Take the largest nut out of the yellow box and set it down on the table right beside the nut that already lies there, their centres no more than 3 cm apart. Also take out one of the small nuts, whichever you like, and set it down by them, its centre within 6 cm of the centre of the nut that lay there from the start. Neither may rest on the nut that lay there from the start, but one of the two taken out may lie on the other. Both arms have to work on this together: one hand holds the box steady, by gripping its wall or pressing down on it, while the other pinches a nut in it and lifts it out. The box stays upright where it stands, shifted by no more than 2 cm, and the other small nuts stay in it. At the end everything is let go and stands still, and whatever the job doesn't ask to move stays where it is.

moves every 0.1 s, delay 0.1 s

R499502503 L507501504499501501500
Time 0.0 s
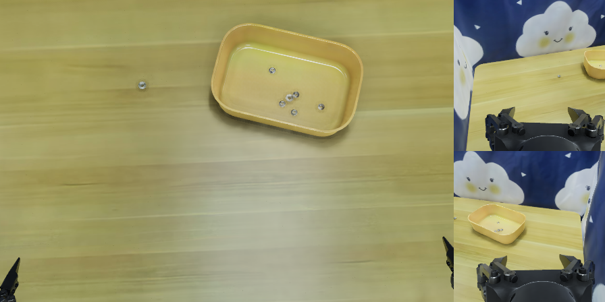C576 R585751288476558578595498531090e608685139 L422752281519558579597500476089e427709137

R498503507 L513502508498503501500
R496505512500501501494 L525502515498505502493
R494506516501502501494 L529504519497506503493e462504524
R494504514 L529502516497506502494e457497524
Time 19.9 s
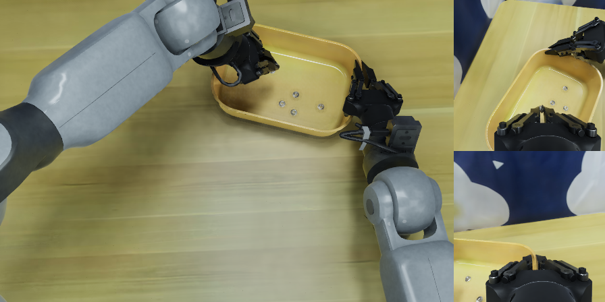C576 R557792364492549587599511503009e579749208 L522786358550586513524501403009e433687287

L475501500
L476501499
L472501498
L463502501
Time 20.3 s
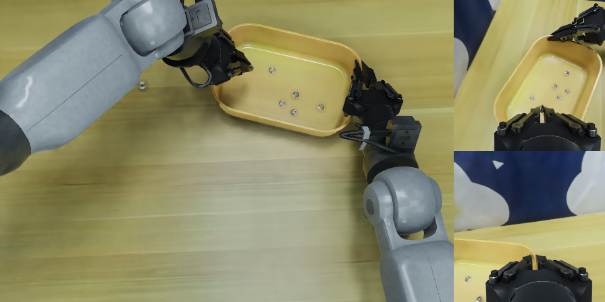C576 R557792364492549587599511503009e579749208 L513786358550585513524501403009e426686285

L464502500
L466501499
L465501499
L465501500
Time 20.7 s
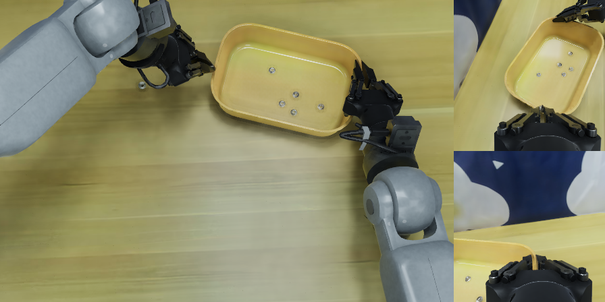C576 R557792364492549587599511503009e579749208 L496786358550586513524501403009e416684281

L465501500
L465502500
L465504500e484505489
L464506501e485507489
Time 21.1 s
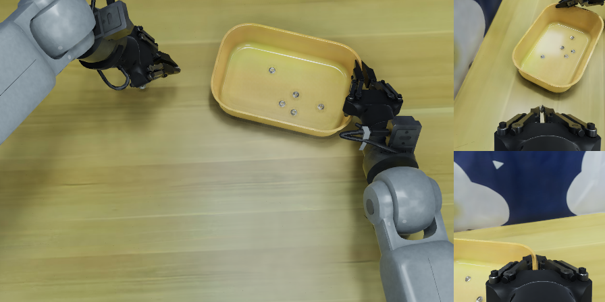C576 R557792364492549587599511503009e579749208 L482787357550586513524501403009e409683277

L465506501
L468513501
L471522501
L473526499
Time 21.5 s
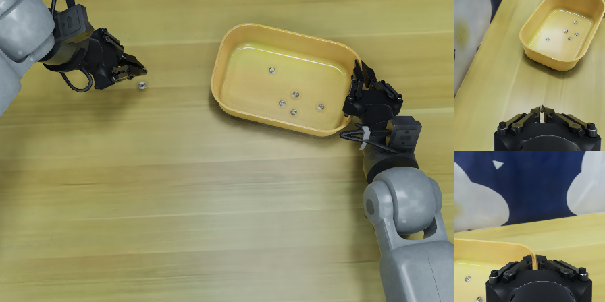C576 R557792364492549587599511503009e579749208 L468790358551585513524501403009e405685274

L483516500
L493515500
L499517500
L498520498
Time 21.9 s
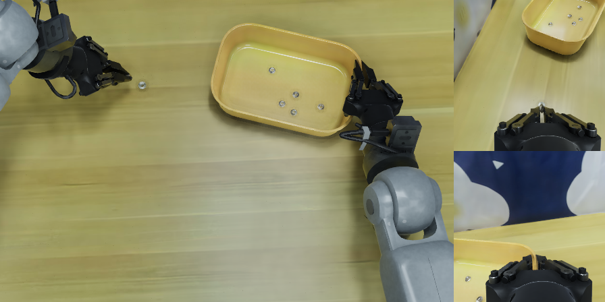C576 R557792364492549587599511503009e579749208 L462797358550585513524501403009e406688273

L497516499
L498513500
L498510500e505510499
L499508499e504509498
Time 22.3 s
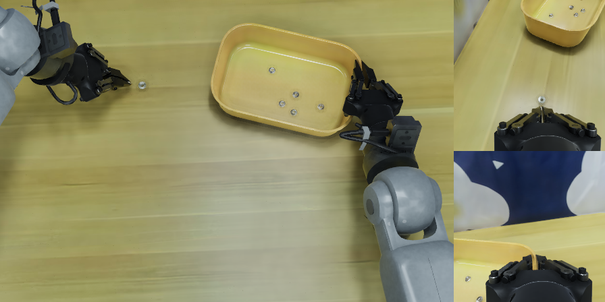C576 R557792364492549587599511503009e579749208 L461803357550586513524501403005e408692274

L502507500
L502507500
L502507500
L501507500
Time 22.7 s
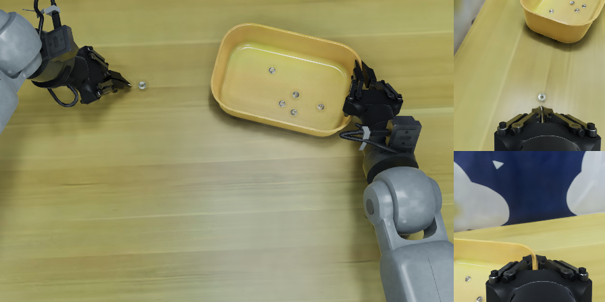C576 R557792364492549587599511503009e579749208 L461805357550586513524501403005e409694274

L501506499
L501504498
L501504498
L501504498
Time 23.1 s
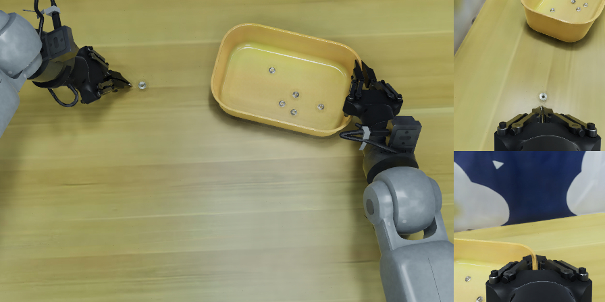C576 R557792364492549587599511503009e579749208 L461806358550585513524501403005e410695274

L501504497
L501504497
L501504497
L501503497
L501503497
L501504497
L501504497
L501503497
L501503497
L501503497
L500503497499500501516
L500503497499500501516
L501503497499500500513
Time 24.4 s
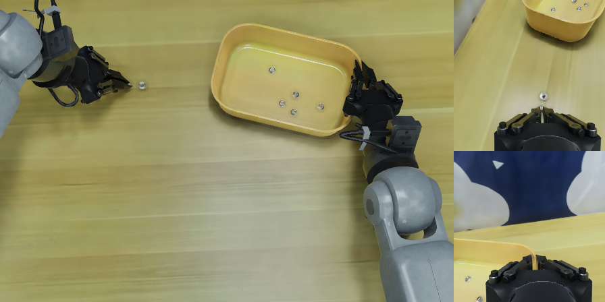C576 R557792364492549587599511503009e579749208 L461807358550586513525501403011e411695274

L502500500
hold
hold
hold
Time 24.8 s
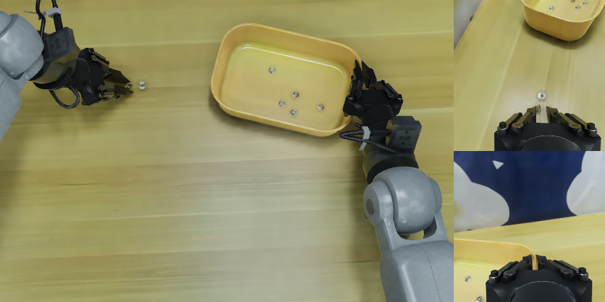C576 R557792364492549587599511503009e579749208 L461807357550586513524500403019e410695274

L500493500
L500486500
L502470501500499500500
L504459501500498500500
L518455499500493501500
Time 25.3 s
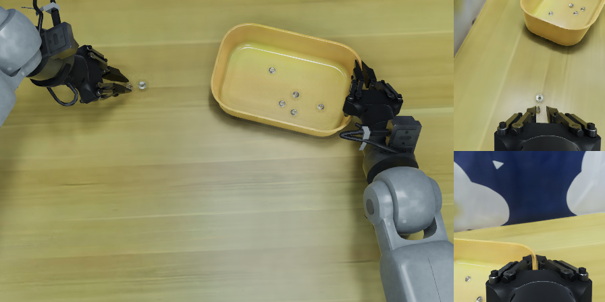C576 R557792364492549587599511503009e579749208 L461800356549586512526499403019e407691273

L530457495499489502500
L540469490499489501500e489497493
L540481491499488501500e496505495
L527492491499491500500
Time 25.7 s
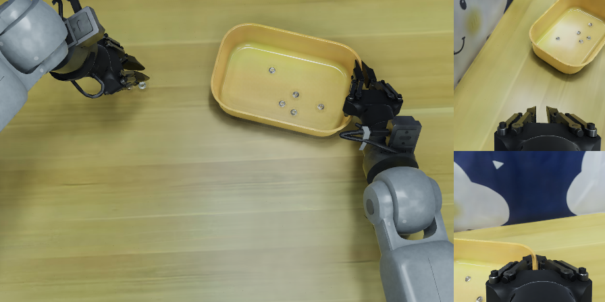C576 R557792364492549587599511503009e579749208 L472787356543588519543499410019e401686271

L527494492499491501500
L531496492498487502500
L529496492498492500500
L524497493499493502500
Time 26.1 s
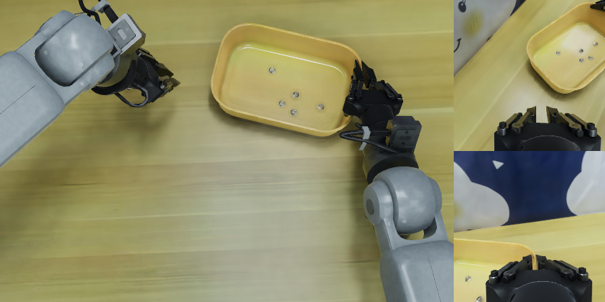C576 R557792364492549587599511503009e579749208 L482786353539589523557497418019e403687271

L524499494499486503500
L524498492499493503500
L523499492498493503500e521483515
L525499495498486504500e525487516
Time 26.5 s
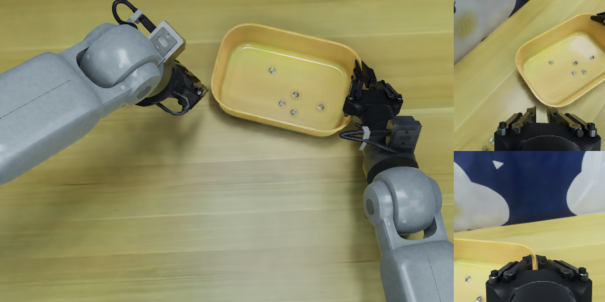C576 R557792364492549587599511503009e579749208 L493785350534591526567496426019e409679278

L525497495500492502500
L524497493499492501500
L526498495498486502500e526500511
L529497493499492501500e526492512
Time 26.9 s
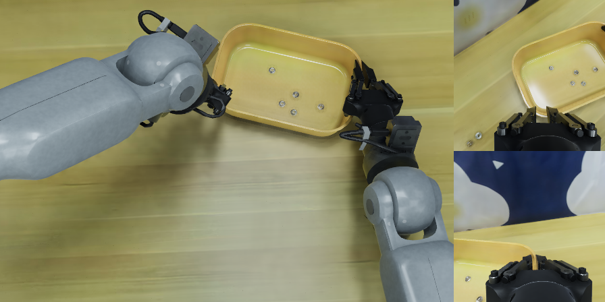C576 R557792364492549587599511503009e579749208 L503785348524593529581497441019e418677283

L523497497500492503500
L524499497498486503500
L528498494499491500500
L523506499499492501500e529499507
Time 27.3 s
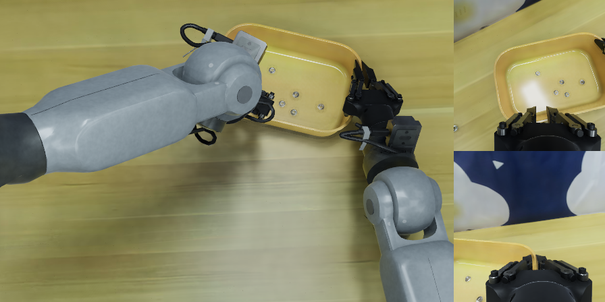C576 R557792364492549587599511503009e579749208 L515785345517594529589499454019e430678288

L522513501498488502500e537504506
L524511501500491502500
L511515505500495501500
L504517508
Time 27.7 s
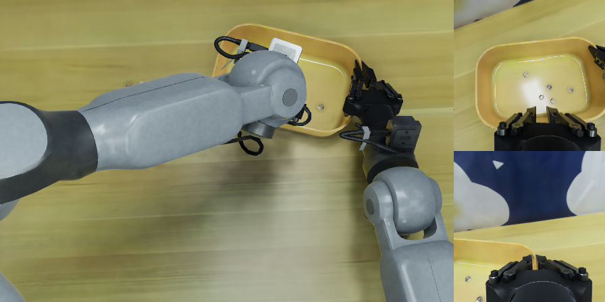C576 R557792364492549587599511503009e579749208 L524790344511595529594499465019e442681290

L501516508500498501500
L501514506
L502510505
L500507504
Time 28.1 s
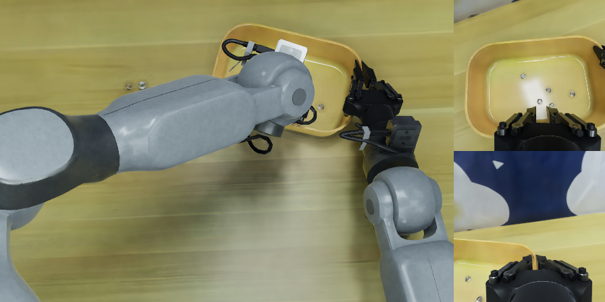C576 R557792364492549587599511503009e579749208 L526796346510595529594500467019e446684290

L499505504
L499505503
L499506503
L500505503
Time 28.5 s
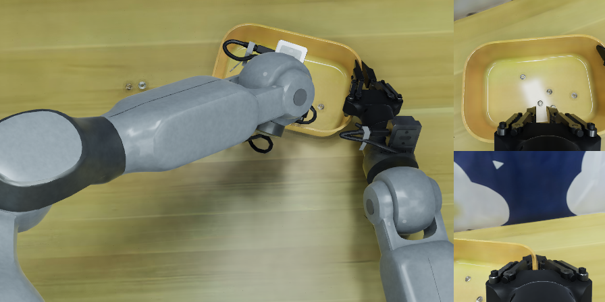C576 R557792364492549587599511503009e579749208 L526799347510595529594500467019e448686289

L500505503
L499504503
L498502502
hold
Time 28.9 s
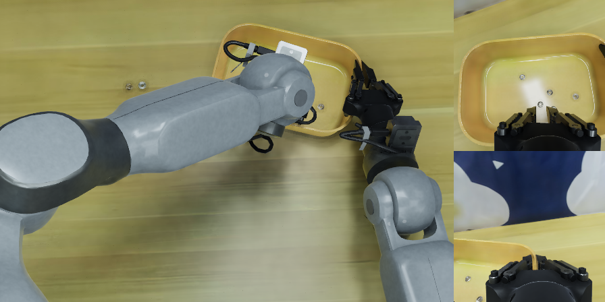C576 R557792364492549587599511503009e579749208 L526801348510595529594500467019e449687289

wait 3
L500505502
L500509502
L500508500
L500506501
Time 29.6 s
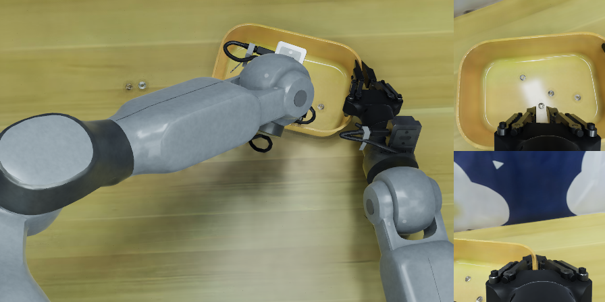C576 R557792364492549587599511503009e579749208 L526803348510595529594500467019e450688289

L501506502
L501507500
L500506500
L500505501
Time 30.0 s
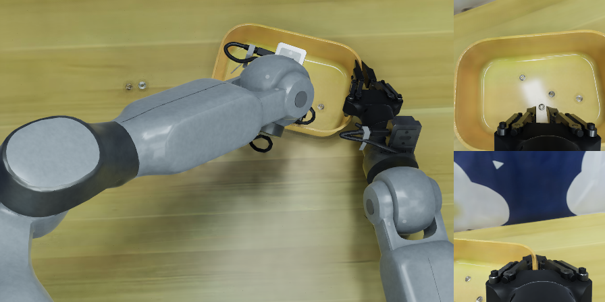C576 R557792364492549587599511503009e579749208 L526805349510595529594500467019e452690289

L500506501
L501505500
L501503499
L500502499
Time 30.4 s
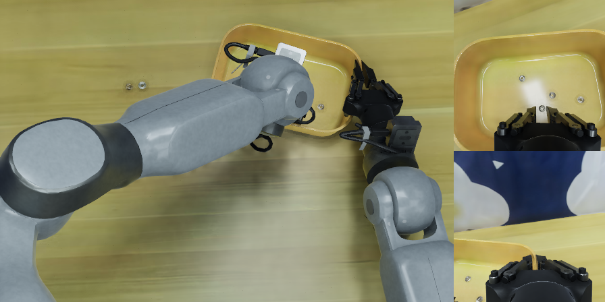C576 R557792364492549587599511503009e579749208 L526806350510595530594500467019e453690288

L500502499
L500502499500499500481
L500502499500499500481
L499501499500499500489
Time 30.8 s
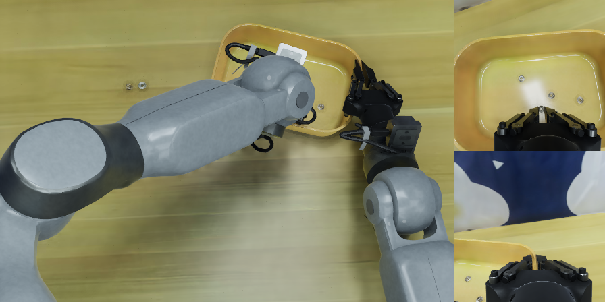C576 R557792364492549587599511503009e579749208 L527806350510595530595500467011e453691288

L499501499500500500491
L499501499499500500491
L499501499499500500491
hold
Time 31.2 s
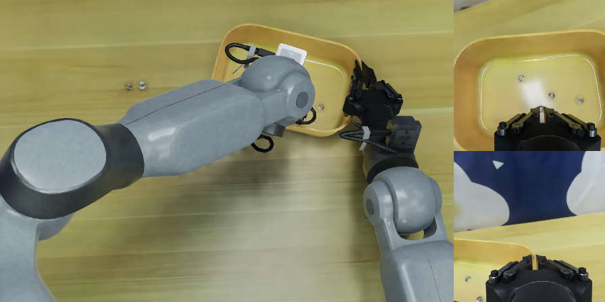C576 R557792364492549587599511503009e579749208 L527806350510595530595500468009e453691288

hold
hold
hold
L499500500
L499498500
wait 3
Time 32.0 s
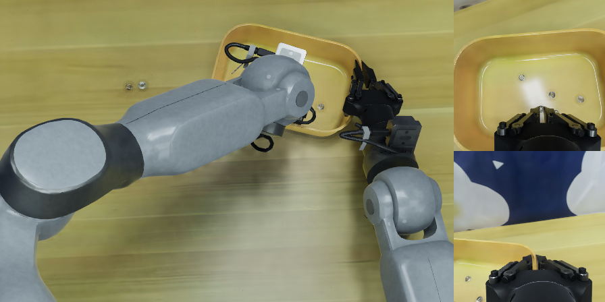C576 R557792364492549587599511503009e579749208 L526806349510595529595500468009e453691288

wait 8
L501500500500500500493
L501500500500500500493
L501500500500500500494
L501500500500500500504
hold
L500493500
L500486500
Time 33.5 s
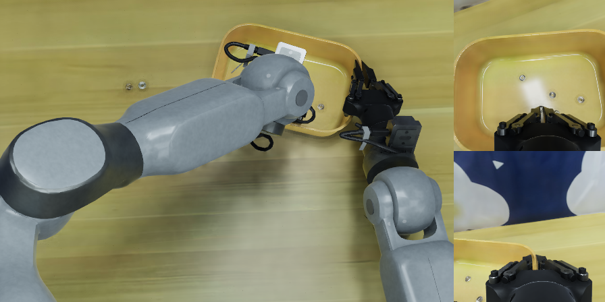C576 R557792364492549587599511503009e579749208 L526806349510595529595500468007e452690288

L495473502
L490465502
L483463504
L479467503
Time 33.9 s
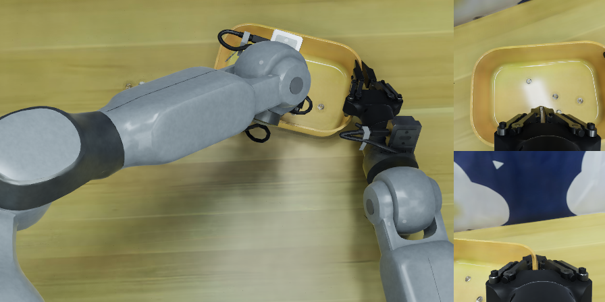C576 R557792364492549587599511503009e579749208 L524797350509595529595500468007e448685290

L481477503
L487485502
L494493499
L497497500
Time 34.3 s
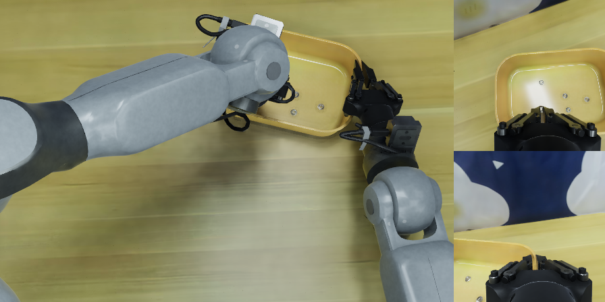C576 R557792364492549587599511503009e579749208 L517787351510595529595500468007e439678290

hold
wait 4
L493500502
L486501503
L474501505
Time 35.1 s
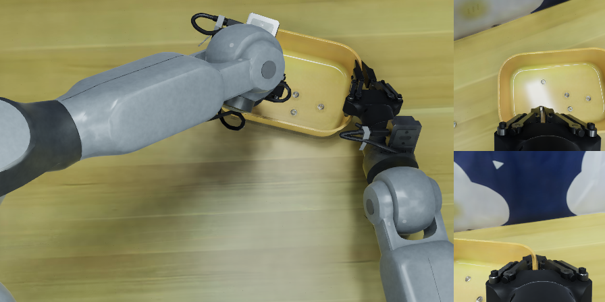C576 R557792364492549587599511503009e579749208 L515786351510595529595500468007e437677290

L467502505
L474501504
L475501504e487487499
L472501504e485484498
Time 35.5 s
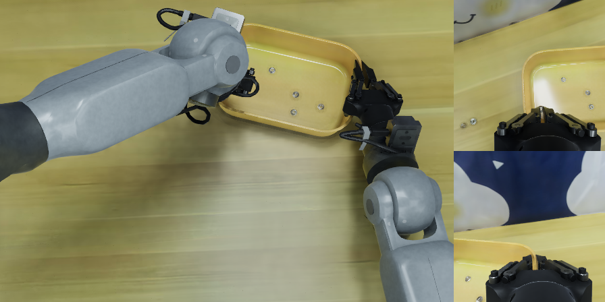C576 R557792364492549587599511503009e579749208 L504786353510595529595500468007e429676288

L462502508
L463504507
L465505505
L465506506e486488496
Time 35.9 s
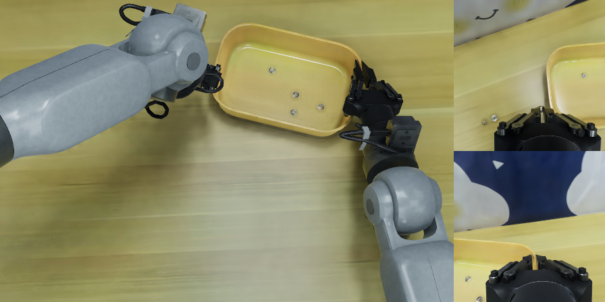C576 R557792364492549587599511503009e579749208 L490787355510595529595500467007e423672286

L469514505e493491498
L469520506
L470523505
L482515503
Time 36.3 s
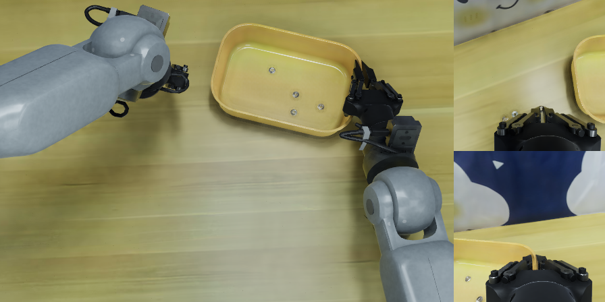C576 R557792364492549587599511503009e579749208 L478792357510595529594500467007e419670285

L492515502e509498504
L497517502e513498505
L494518502
L495515502
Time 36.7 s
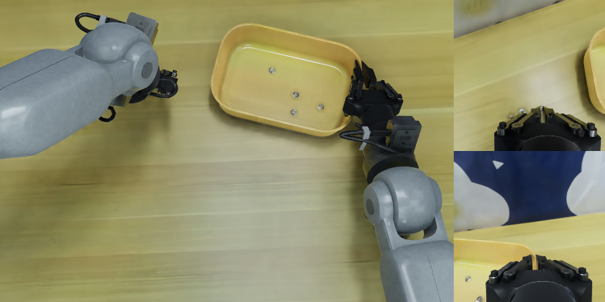C576 R557792364492549587599511503009e579749208 L475798357510595529595500467007e421671286

L497513501
L499509501
L500507501e509497503
L500507501e510496504
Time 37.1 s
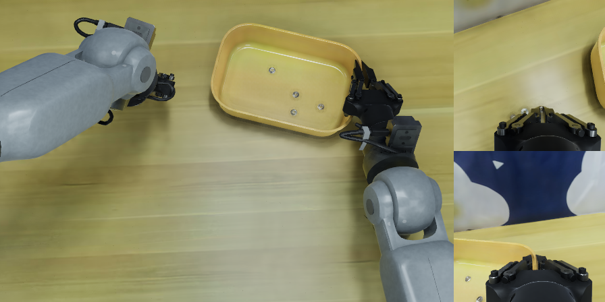C576 R557792364492549587599511503009e579749208 L474803357510595529595500468007e422673286

L499506501
L498506502
L500507501
L500506500
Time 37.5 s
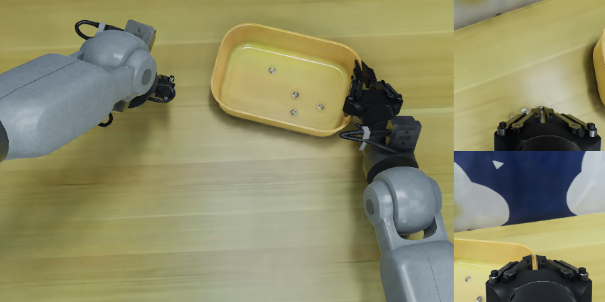C576 R557792364492549587599511503009e579749208 L473805358510595529595500468007e424673287

L500504500
L501502501
hold
hold
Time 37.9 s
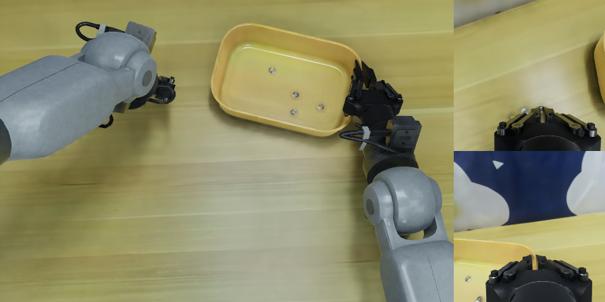C576 R557792364492549587599511503009e579749208 L473806357510595529595500468007e425674287

hold
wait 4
R500500500500500500517 L500500500500500500514
R500500500500500500517 L500500500500500500513
R500500500500500500512 L500500500500500500510
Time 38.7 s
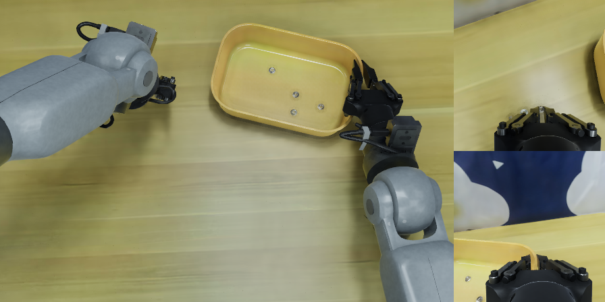C576 R557792364492549587599511503018e579749208 L474807358510595529595500468013e425674287

hold
hold
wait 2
R500496496 L500493500
R501491492 L500486500
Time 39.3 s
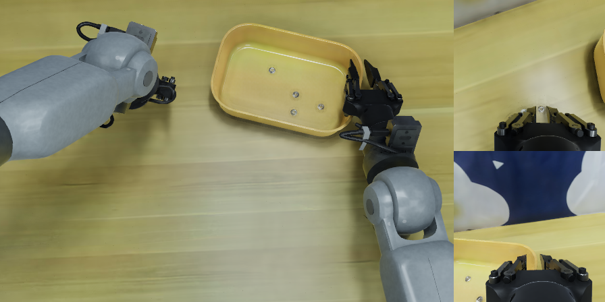C576 R557792364491549587599511503025e580749208 L474806358510595529595500468019e425673287

R502479486 L498471500
R503471481 L496461499
R503465482 L495456500501500499508
R503465483 L493458499500500499508
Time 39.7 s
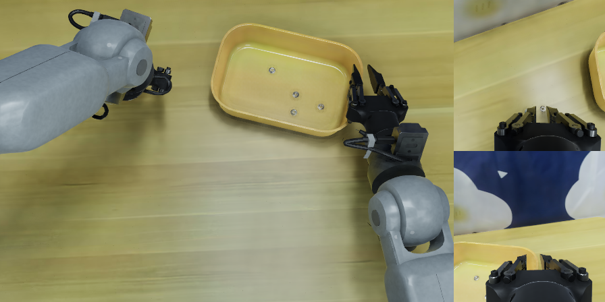C576 R557783358491550586599511504025e581748203 L472794358510595529595501468020e421666286

R503472488501500500505 L494469498500500500509
R502480492501500500505e513496495 L496478500500500500505e499476498
R502491496e512497499 L499490497e503484500
R501497499 L498495500
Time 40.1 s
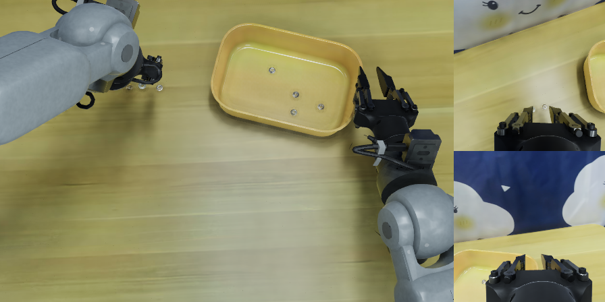C576 R558774354491549587599512503029e583747199 L470783358510595529595500468029e417657284

L500500498
hold
hold
hold
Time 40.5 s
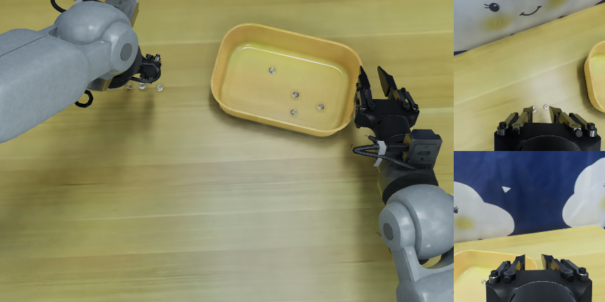C576 R558773354491549587599511504030e584747199 L470783358510595529595500468029e418655284

hold
hold
hold
hold
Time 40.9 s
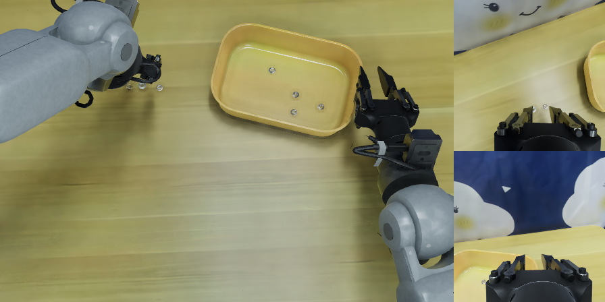C576 R558773354491549587599511504030e584747199 L470783357510595529595500468029e418655284

hold
hold
hold
hold
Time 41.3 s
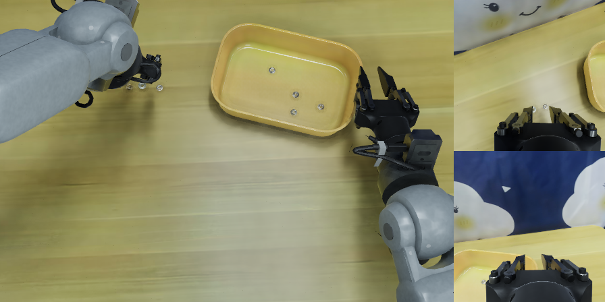C576 R558773354491549587599511504030e584747199 L470783357510595529595500468029e418655284

hold
hold
hold
hold
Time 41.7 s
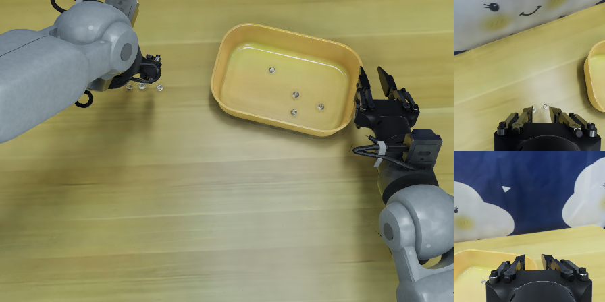C576 R558773354491549587599511504030e584747199 L470783357510595529595500468029e418655284

done
